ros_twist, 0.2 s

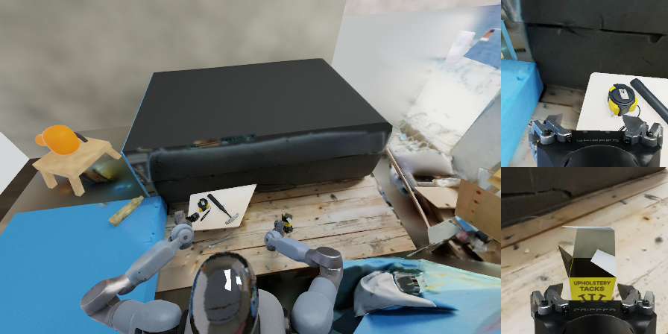R 650 -267 57, 68 -36 -64, -48 -88 -1, 81. L 579 327 305, 74 21 -64, 28 -96 0, 88. Camera -93 -65 1387, 69 2 -72, -1 -100 -3

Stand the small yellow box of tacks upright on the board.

right_twist: {linear: {x: -0.001, y: 0.002, z: -0.002}, angular: {x: 0.00, y: -0.01, z: -0.01}}
right_gripper: {position: 0.038}
left_twist: {linear: {x: 0.000, y: 0.000, z: 0.000}, angular: {x: 0.00, y: 0.00, z: 0.00}}
left_gripper: {position: 0.088}
